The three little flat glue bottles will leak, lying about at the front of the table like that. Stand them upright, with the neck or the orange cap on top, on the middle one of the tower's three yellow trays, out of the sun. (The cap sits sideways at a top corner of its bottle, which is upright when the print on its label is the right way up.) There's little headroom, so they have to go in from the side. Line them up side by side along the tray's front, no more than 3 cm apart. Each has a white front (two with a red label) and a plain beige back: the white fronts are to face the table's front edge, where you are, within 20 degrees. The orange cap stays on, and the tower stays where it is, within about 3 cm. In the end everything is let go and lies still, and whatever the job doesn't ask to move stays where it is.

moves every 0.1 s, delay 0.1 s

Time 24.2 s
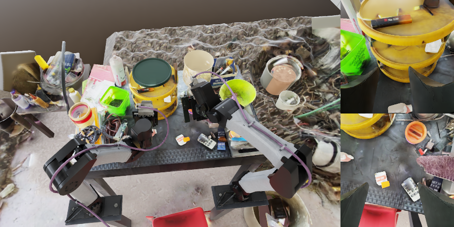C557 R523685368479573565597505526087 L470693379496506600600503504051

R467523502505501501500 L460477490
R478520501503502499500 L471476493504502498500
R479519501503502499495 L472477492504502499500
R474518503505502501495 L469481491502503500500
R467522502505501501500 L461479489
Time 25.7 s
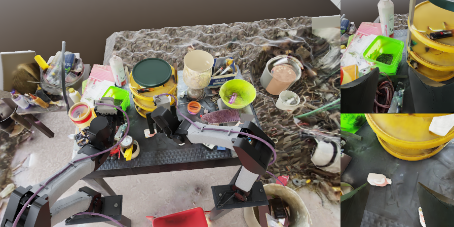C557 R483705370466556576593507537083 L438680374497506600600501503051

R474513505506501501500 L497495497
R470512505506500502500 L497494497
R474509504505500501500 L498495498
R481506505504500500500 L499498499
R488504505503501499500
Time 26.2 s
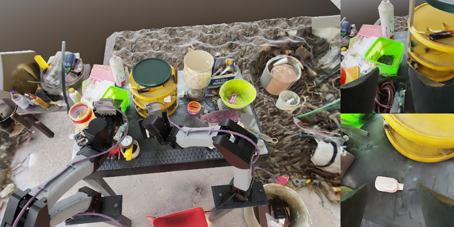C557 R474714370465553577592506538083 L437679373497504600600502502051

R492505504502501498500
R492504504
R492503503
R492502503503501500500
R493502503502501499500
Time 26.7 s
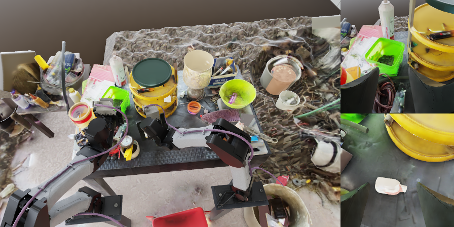C557 R472719371466554577592504539083 L437679373497504600600502502051

R493504503
R493501504
R494498503
R493495503
R493494503
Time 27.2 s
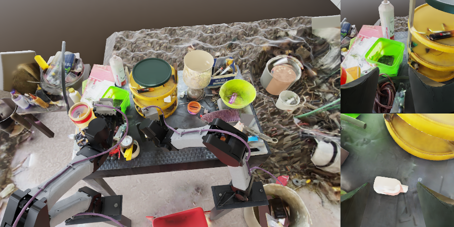C557 R472722371467556576592502538083 L437678373497504600600502502051

R493494503
R494494504
R496495503
R498497502
hold
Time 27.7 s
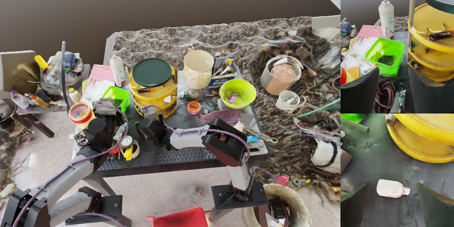C557 R471720371467554578593502538083 L437678373497504600600502502051

hold
hold
hold
R500506498499500500500
R500513497497501500500
R502519496496501498500
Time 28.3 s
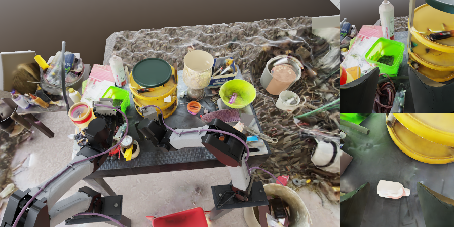C557 R470721371467553578593502538083 L437678373497504600600502502051

R502521496496501498500
R502517497497501498500
R502513497497501499500
R502507498498501500494
R501503498498501501494
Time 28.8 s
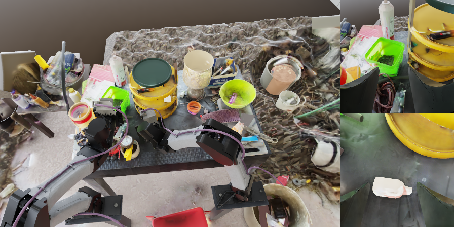C557 R471727371469557576593499538081 L437679373497504600600502502051

R501502498
R501502499
R501502499
R501502499
R501502499499501500495
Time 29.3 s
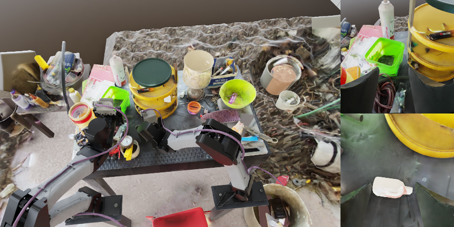C557 R471727371469557576593500537077 L437679373497504600600502502051

R501502499499500500495
hold
hold
hold
hold
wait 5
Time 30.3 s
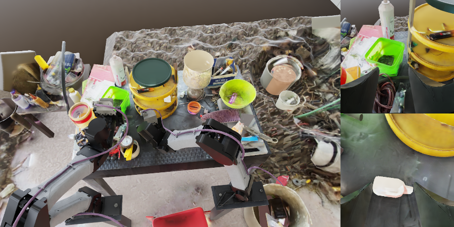C557 R471728370469557576593501537073 L437679373497504600600502502051

R501501500500500500467
R501501499500500500467
R501501499500500500482
R501501500500501500484
R502501500500501500484
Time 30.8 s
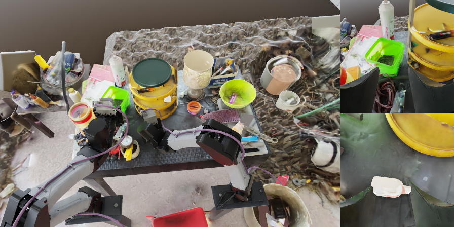C557 R471728370469557576593501537056 L437679373497504600600502502051

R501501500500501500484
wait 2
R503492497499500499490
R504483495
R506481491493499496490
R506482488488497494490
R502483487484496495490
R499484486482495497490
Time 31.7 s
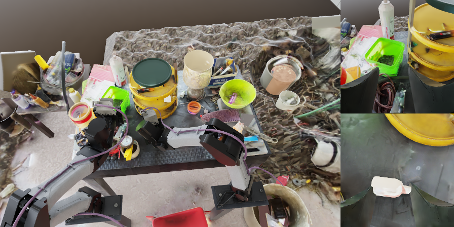C557 R475728366477569569593494537056 L437679373497504600600502502051

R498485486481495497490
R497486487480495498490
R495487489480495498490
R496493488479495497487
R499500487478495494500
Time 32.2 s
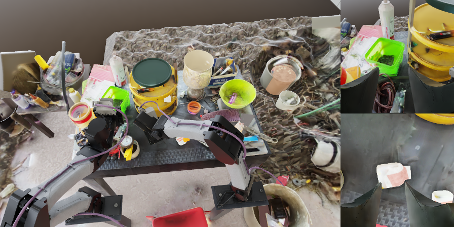C557 R480725359485588545590493543040 L437679373497504600600502502051

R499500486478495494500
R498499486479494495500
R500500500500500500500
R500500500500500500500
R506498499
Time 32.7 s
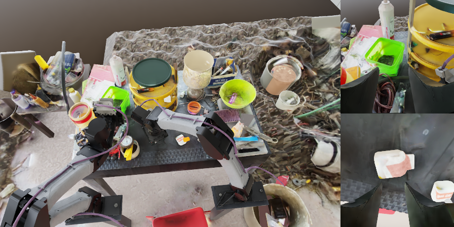C557 R482728355494597525589493546040 L437679373497504600600502502051

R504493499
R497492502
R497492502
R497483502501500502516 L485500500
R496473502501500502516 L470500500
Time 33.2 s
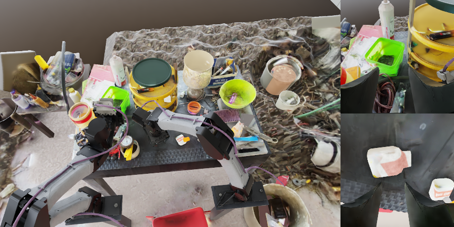C557 R484728354498597523588491546046 L436679373497504600600502503051

R495470502501500503510 L466499499
R495468500501504504500 L484496498501504499500
R496468496501509505500 L500496498500506499500
R495474492501516506500 L506499498500505500500
R494479490501522508500 L504497498501503500500
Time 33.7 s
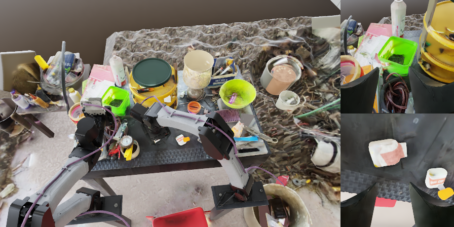C557 R484721354500598522591491541055 L426680374495505600600502505051

R493481488501525509500 L502496498
R493482488501527509500 L502496498
R495485489500528508505 L501496498
R497487491500528507505 L500498499
R497489495500528506505
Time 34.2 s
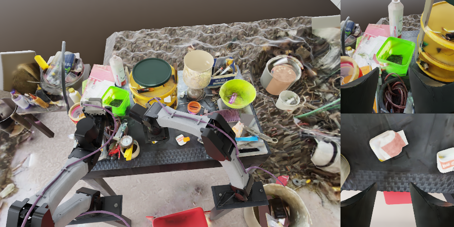C557 R482719350500598521599497511058 L427679373497504600600501503051

R496488498500528507500
R494488503500528507500
R493487508500528507500
R491487513500528508500
R491492516499528507500
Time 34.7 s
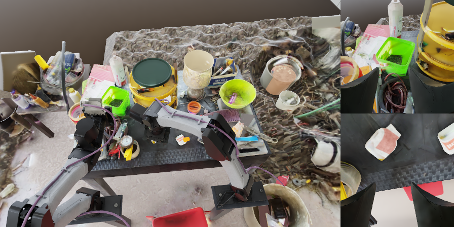C557 R481717349502598519597502478062 L427679373497504600600501503051

R493497517498529506505
R493501517497529505505
R493503515496528505500
R492502516496528505500
R492501516496528505500
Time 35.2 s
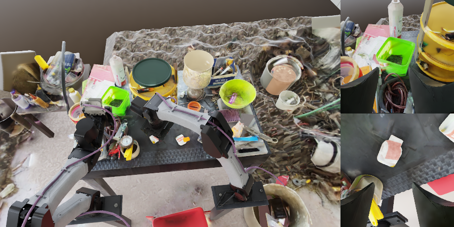C557 R479714355502599517584508446066 L427679373497504600600501503051

R492501516497528505500
R493502515497528505505
R494504515496527505505
R496510511496520502500
R498514506496513500500
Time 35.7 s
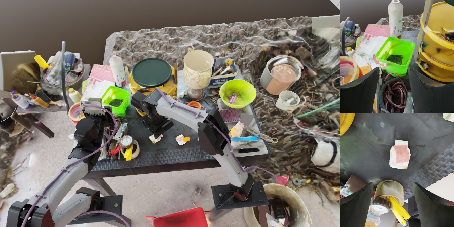C557 R477714361501599514560510421071 L427679373497504600600501503051

R500516502496507498500
R500514500497504498500
R500512501497502498500
R500511501497502499500
R501512501497502498500
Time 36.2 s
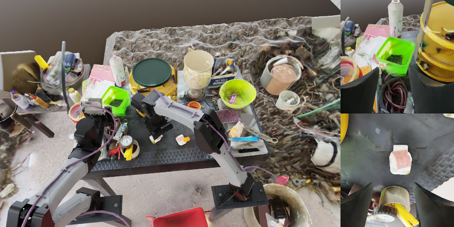C557 R477719362504599510554506416071 L427679373497504600600501503051

R501511500498502498500
R501509501
R501506501
R501505501
R501505501
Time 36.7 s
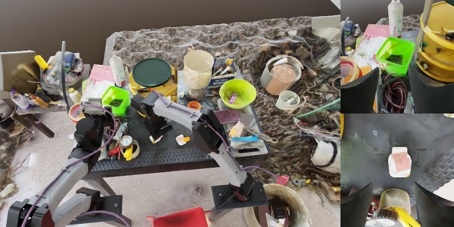C557 R477721362506599509553505415071 L427679373497504600600501503051

R501505501
R501504501
R501502501
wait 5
R501507498498498499500
R503515496497496497500
R504522495496496495500
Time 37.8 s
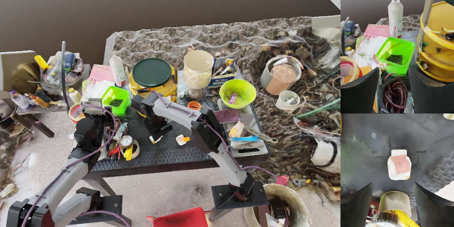C557 R477723362507599508552503415071 L427679373497504600600501503051

R505526494495496494500
R505523495496497495500
R504518495496497496500
R503509496498498498495
R502505497498498499495
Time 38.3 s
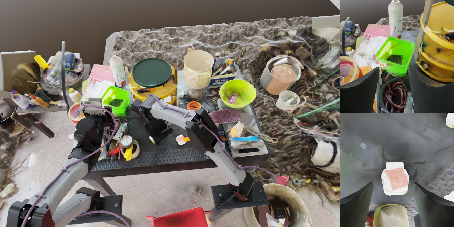C557 R478731361512599503554496416070 L427679373497504600600501503051

R502503497
R502503497
R502503497
R502503498
R502503498499498499495
R502503498499499499495
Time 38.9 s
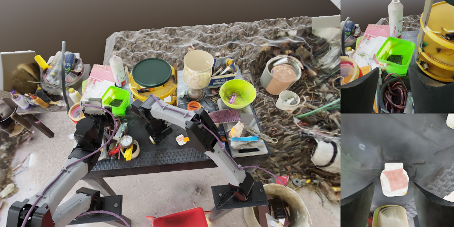C557 R478731360512599503554495416066 L427679373497504600600501503051

R502503498
R502503498
R502503498
R502502499
R501501499500500499494
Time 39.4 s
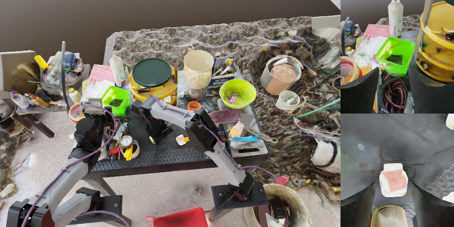C557 R479731360513599502555495417062 L427679373497504600600501503051

R501501499500500500494
R500500500
hold
R498498501
R498498501
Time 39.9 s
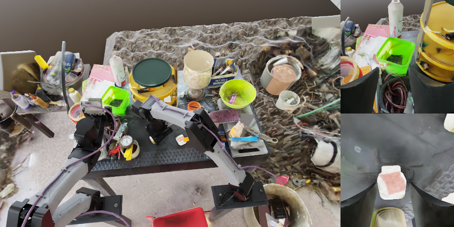C557 R479732360514599501555494417056 L427679373497504600600501503051

R498498501501500500471
R499498501501500500471
R499498501501500500483
R499498501501500500485
R499498501501500500485
R499498501501500500485
R499498501
R499498502
R497480501
R495462501502499500490
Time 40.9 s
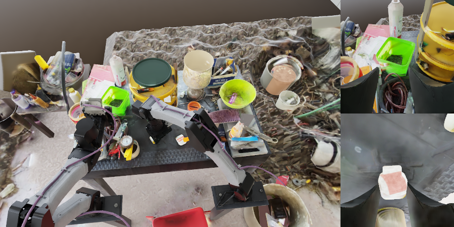C557 R479732360514599501555493417043 L427679373497504600600501503051

R494461504507496500490
R494471507512492499490
R500483504515488495490
R502483505518485493490
R504481507520483493490
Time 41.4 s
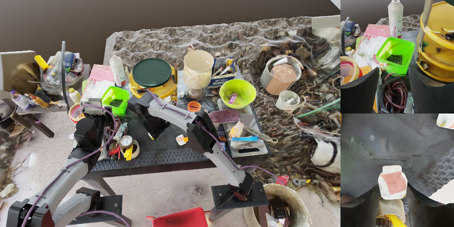C557 R478722361518598511560498420043 L427679373497504600600501503051

R507477509521483493490
R509474509522483493490
R510473510523483493490
R510474509523482492490
R511474508522482491490
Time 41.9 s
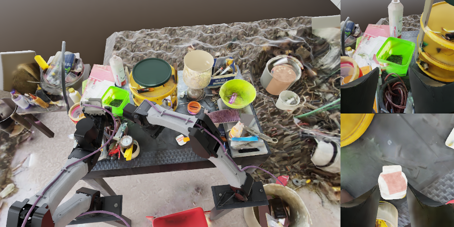C557 R478720364520590539576511436043 L427679373497504600600501503051

R511475508522483490490
R511474508522483490490
R512474508522483489490
R513474508522483489490
R513474507522483488490
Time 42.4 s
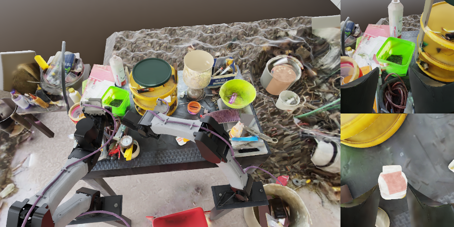C557 R478716368515575565589519459043 L427679373497504600600501503051

R514474506522483487490
R515475505522484486490
R516475504521484485490
R517477504521484484490
R518478503521484483490
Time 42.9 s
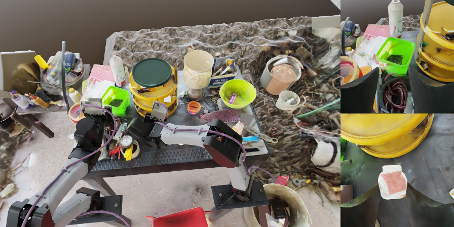C557 R478711372502552585596522484043 L427679373497504600600501503051

R519480501520485482490
R518483500519485480490
R517484500519485480490
R515485500519484480490
R514487501518485479490
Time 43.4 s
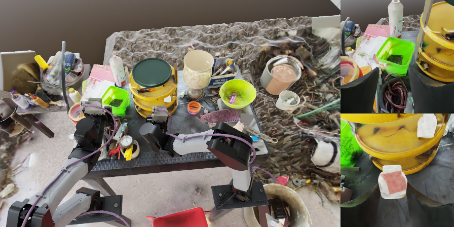C557 R480705374488525596599515508043 L427679373497504600600501503051

R511489502517484480490
R506492506512489484490
R504498510506493486490
R500501510503496491490
R497502509502497495490
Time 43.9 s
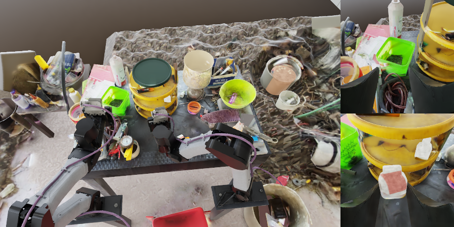C557 R482700377480510597598497521043 L427679373497504600600501503051

R495499509502498498490
R493495510502498501490
R493492511503498502490
R493492510503498502490
R494494507
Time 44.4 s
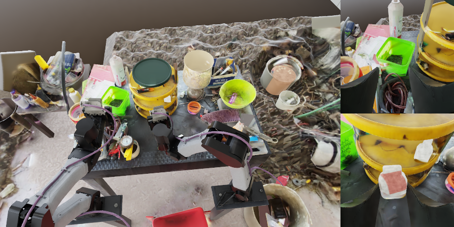C557 R482702380480510598598493520043 L427679373497504600600501503051

R494494504
R495493503
R495492503501498502490
R495492502501498502490
R495493502501498502490
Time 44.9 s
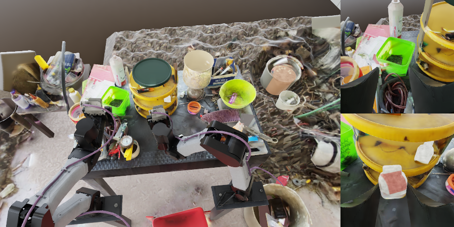C557 R481702381480509598598493520043 L427679373497504600600501503051

R497495502
R498496501
R499496501
R499497500
R500497500
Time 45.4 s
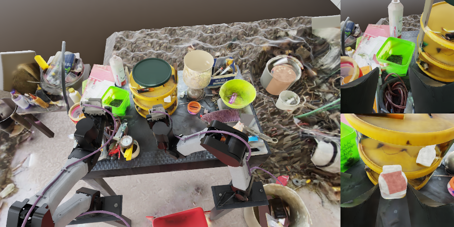C557 R480701381479509597597493522043 L427679373497504600600501503051

R500497500
R500497500
R500498500
R501498500
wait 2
R503497507501502501490
R505495515501503501490
R504496513
R502501507
R499506500
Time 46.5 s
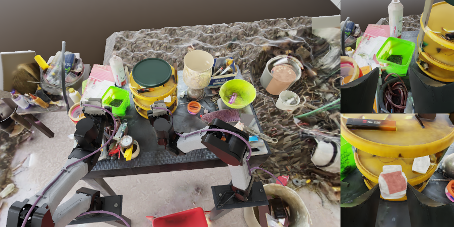C557 R482698385482506598598496519043 L427679373497504600600501503051

R498507499
R499506499
R499506499
R498506509500501499490
R497506519500503500490
R498506527501505501490
R500505529501506501490
R500504519500504500490
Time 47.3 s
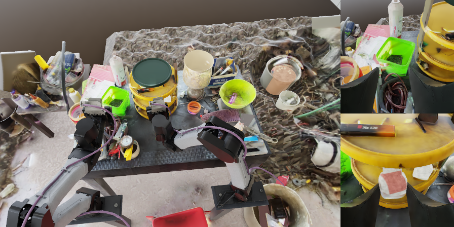C557 R481699391485505599599496516043 L427679373497504600600501503051

R500504516500503500490
R499505515500503500490
R500507513
R501509511499503499490
R501508510
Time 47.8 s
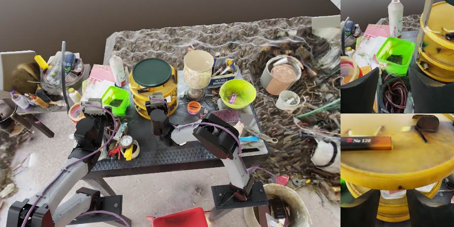C557 R480699398488504599599498512043 L427679373497504600600501503051

R501508510500502500490
R502509509
R502510508499502499490
R501508508
R500507508
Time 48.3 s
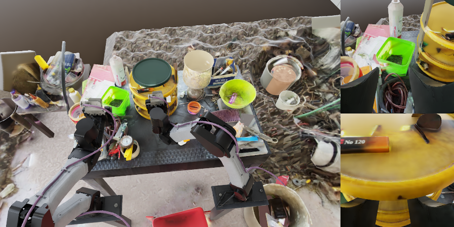C557 R480700401490504599600498510043 L427679373497504600600501503051

R501507506
R501506505
R502504504
R502504504
R502504504
R502504504
R501503503
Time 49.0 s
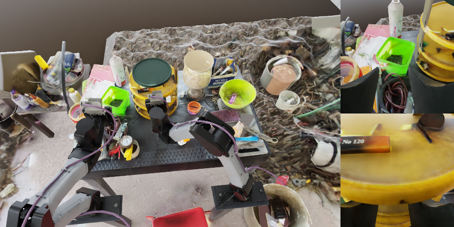C557 R480701402491504599600498509043 L427679373497504600600501503051

R501502502
R501501501
hold
hold
R501500501500501500514 L510504499499507505500
R501500501500501500511 L520508498498513510500
